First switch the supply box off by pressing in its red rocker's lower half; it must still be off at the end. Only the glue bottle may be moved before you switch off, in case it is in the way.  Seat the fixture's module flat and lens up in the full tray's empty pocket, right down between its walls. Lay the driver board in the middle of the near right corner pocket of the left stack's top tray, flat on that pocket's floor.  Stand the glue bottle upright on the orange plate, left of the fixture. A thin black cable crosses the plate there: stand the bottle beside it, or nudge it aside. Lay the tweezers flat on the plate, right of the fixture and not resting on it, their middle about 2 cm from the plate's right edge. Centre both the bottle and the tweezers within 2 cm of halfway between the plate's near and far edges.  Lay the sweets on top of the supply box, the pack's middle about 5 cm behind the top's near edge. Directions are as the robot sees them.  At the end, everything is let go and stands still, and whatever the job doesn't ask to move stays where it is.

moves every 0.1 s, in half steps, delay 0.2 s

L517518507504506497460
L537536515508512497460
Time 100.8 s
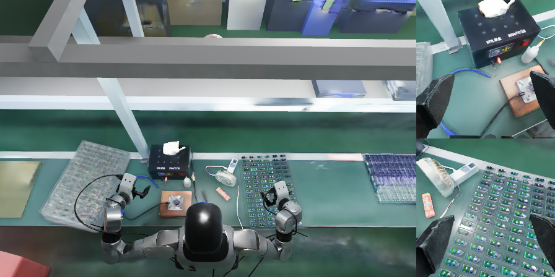C560 R572757329472560575593500536083e575754265 L431742329529563572593499464082e419732261

L552548522509516495460
L561548525508518497460
L561548527508516497462
L561546525506514497478
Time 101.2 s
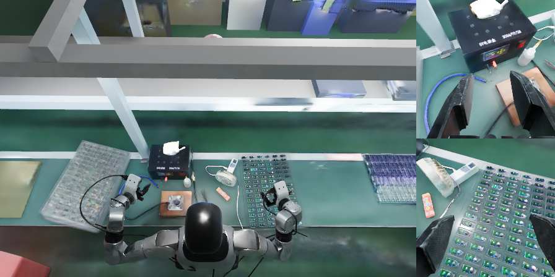C560 R572757329472560575593500536083e575754265 L436748331534559573591497459030e419737261

L558546523506510499500e503516508
L558546521504510499500
L560544521504508497500
L558544521504508497500
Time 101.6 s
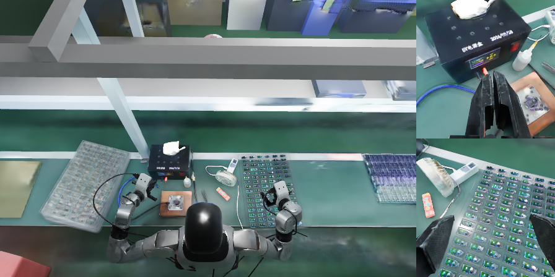C560 R572757329472560575593500536083e575754265 L445756336539556573588498453000e420741263

L557546517504508497500
L555548516504506499500
L553546516504506501500
L555544514502506502500
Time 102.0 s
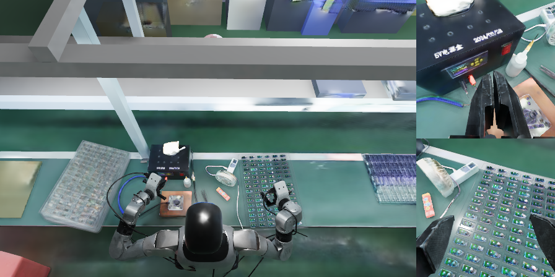C560 R572757329472560575593500536083e575754265 L454764340543554572587496450000e421745266

L550540512502506502500
L546536509502506502500
L538526508502506502500
L529518508504504501500
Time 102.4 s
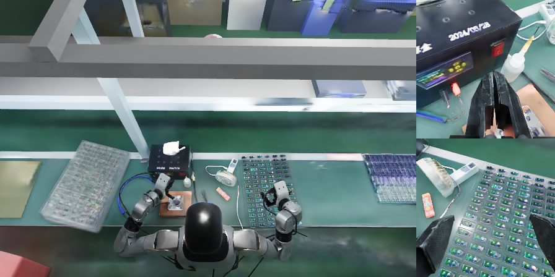C560 R572757329472560575593500536083e575754265 L463772342545554571586497449000e422750269

L524514510
L522510511504504501500
L521506517504504501500
L519504519504504501500
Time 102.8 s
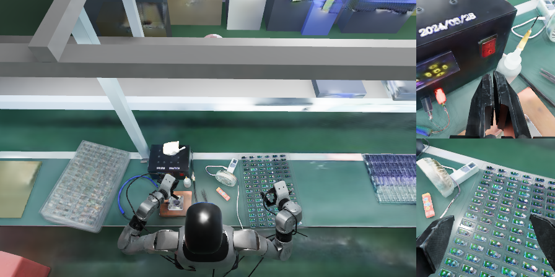C560 R572757329472560575593500536083e575754265 L467776343546554571585497447000e424753272

L515502520
L511498519
L509494517
L509492517
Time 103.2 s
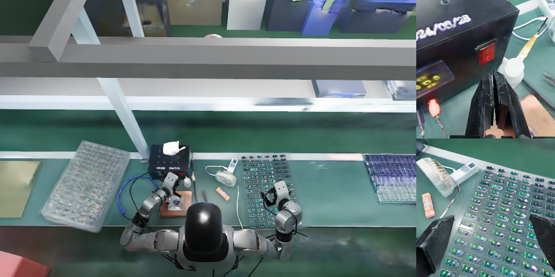C560 R572757329472560575593500536083e575754265 L469778346546553571585497447000e426755275

L509494517
L509494519
L508492513
L505490507
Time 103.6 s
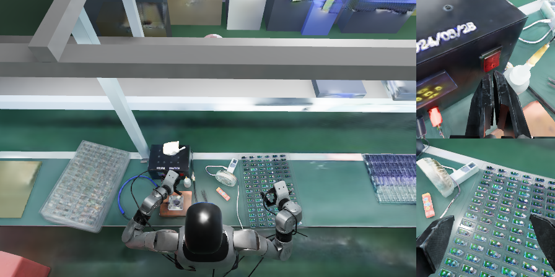C560 R572757329472560575593500536083e575754265 L470778349546554571585497447000e426756278

L505486505506502501500
L505486505506502501500
L505486505506502501500
L505486505506502501500
L505486505506502501500
L505488505
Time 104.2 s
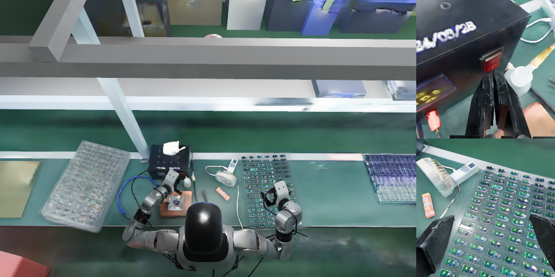C560 R572757329472560575593500536083e575754265 L470779350547554570584497446000e427756279

L505490503
L502492502
L502492502
L502494502
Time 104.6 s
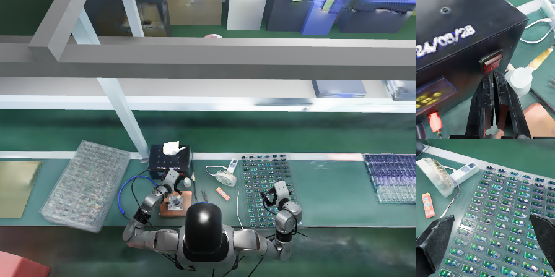C560 R572757329472560575593500536083e575754265 L470778350547554570584498446000e427756279

L500496502
L500496502
L500496502
L500496502
L500496502
L500496502
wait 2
L495498483
L493498465
L488500451497514505500
L491516439486528512500
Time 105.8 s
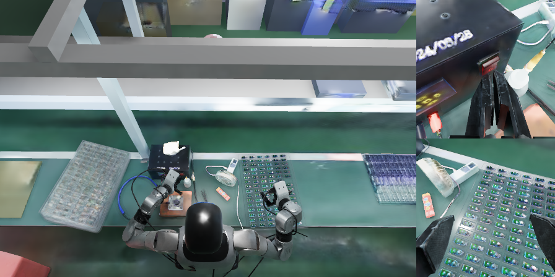C560 R572757329472560575593500536083e575754265 L470776349547551572584499446000e426755278

L491522439485536519514
L493526440485538521513
L491530445483538523510
L490532447483538523500
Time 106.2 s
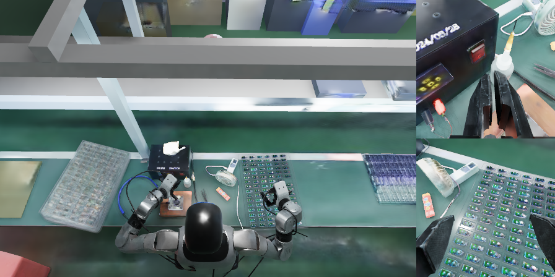C560 R572757329472560575593500536083e575754265 L469775342554554564575503434007e422749273

L488534451481536523500
L485536454479536523500
L483536456477536522500
L481534458477536522500
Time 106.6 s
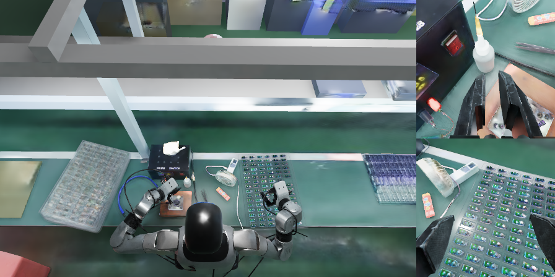C560 R572757329472560575593500536083e575754265 L469775335561563548555509417012e420742272

L479532459479534521500
L477532459479534521500
L476530461479536519500
L476528463481536519500
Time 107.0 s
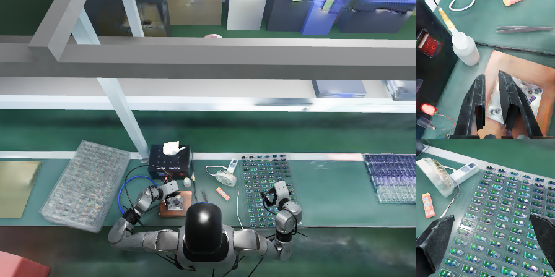C560 R572757329472560575593500536083e575754265 L469777329564571529532509406012e419738275

L474530462481536519500
L474528460483536519500
L472526462485536519500
L474524464484534517500
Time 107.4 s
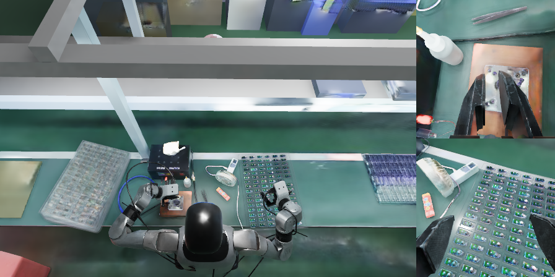C560 R572757329472560575593500536083e575754265 L468777325562578510506507400012e420737278

L480522473486520512500
L480522477487516510500
L480522477487518510500
L482520476490520512500
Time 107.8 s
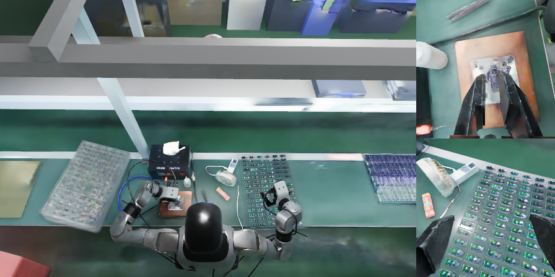C560 R572757329472560575593500536083e575754265 L466779321557582495484505401012e420737280

L482522476490520512500e502494512
L482524476490522512500e502492512
L483524480489516510500
L485524482487506508500
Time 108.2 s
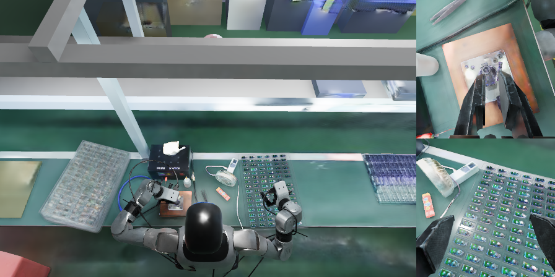C560 R572757329472560575593500536083e575754265 L465779318552584487468505405012e420737282

L488518488489496506500
L489514492488494504500
L489512494490492503500
L489512494490492503500
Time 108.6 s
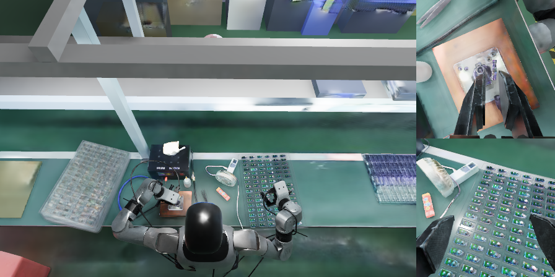C560 R572757329472560575593500536083e575754265 L464781317549585482460504408012e421737283

L491510493492492503500
L493506495494496503500
L495504497
hold
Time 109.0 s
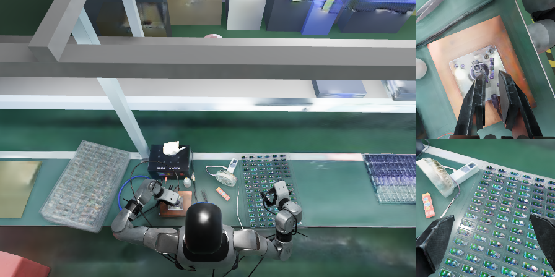C560 R572757329472560575593500536083e575754265 L463782316548586481462500407012e421737283

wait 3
L508504497
L515506494500504500500
L515506494
L513508494
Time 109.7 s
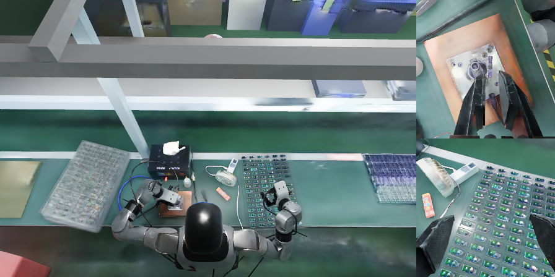C560 R572757329472560575593500536083e575754265 L463783316548586480463499407012e421737283

L512508496502504500500e501490506
L514506496e501488508
L511510492
L511514492
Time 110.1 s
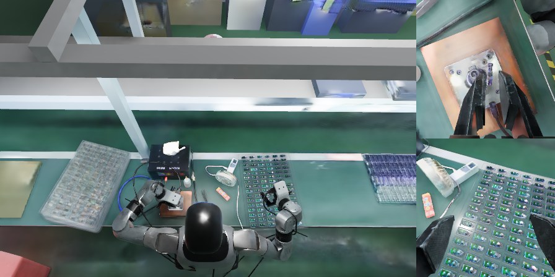C560 R572757329472560575593500536083e575754265 L465784315547586480461499408012e421738284

L506514497
L504510497500502500495
L500506500500502500495
L500502500500502500494
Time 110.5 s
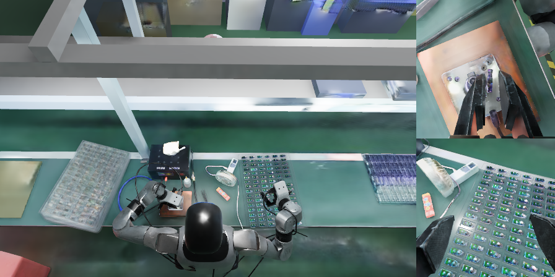C560 R572757329472560575593500536083e575754265 L466786314547585479460499408011e421737285

L500502500500500500495
L500502500500500500495
hold
hold
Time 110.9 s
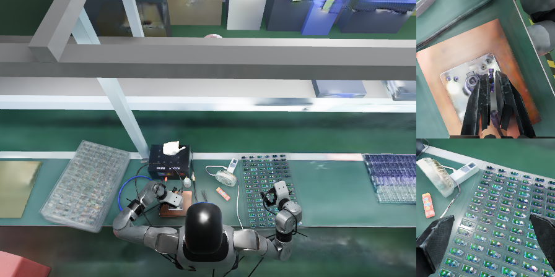C560 R572757329472560575593500536083e575754265 L466786314547585478460499408005e421737284

L500502500500500500504
L502500500
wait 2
L498482500500496500500
L496464501500492500500
L483450507500476500500
L476446514502464500500
L462452518504456501500
L459458521504454501500
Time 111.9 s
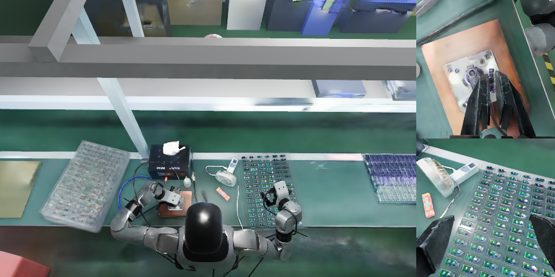C560 R572757329472560575593500536083e575754265 L464782315547586482468498405005e420733282

Re505492491 L453462523505454503500
Re505492491 L451466526505454503500
L445472527503452506500
R500496502 L443474527503452506500
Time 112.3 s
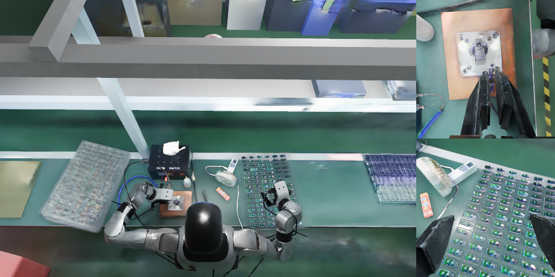C560 R572758329472560575594500535083e575754265 L455776317546589496495498400005e420721277

L439482524501452506500
L434486520499450508500
L432490517497450509500
L429492515497450509500
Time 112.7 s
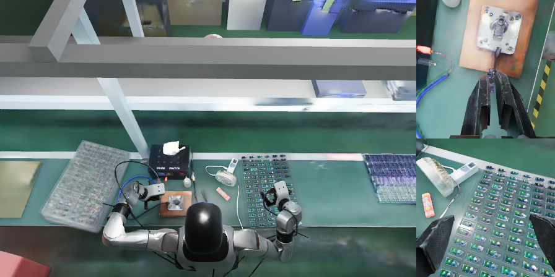C560 R572757329472560575594500535083e575753264 L445772321541591509522499403005e422712274

L425494514497450509500
L423494512496448511500
R473508498496490503460 L423496510496448511500
R447514498492478503460 L424498508496448511500
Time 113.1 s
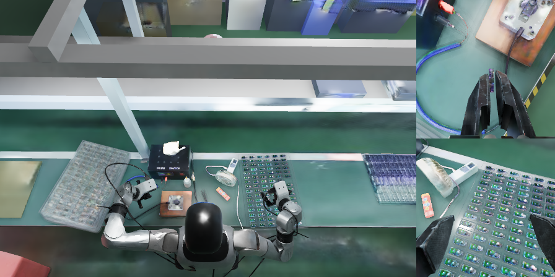C560 R572757329472560575594500535083e575753264 L434772323533593517548499413005e424709273

R422520496493470505460 L432494508497456509500
R412524493493468507475 L440496505497460507500e494514499
R408524494493468507487e495508509 L446494506497464505500e492516501
R437518496495478505500e501500504 L460498500497476505500
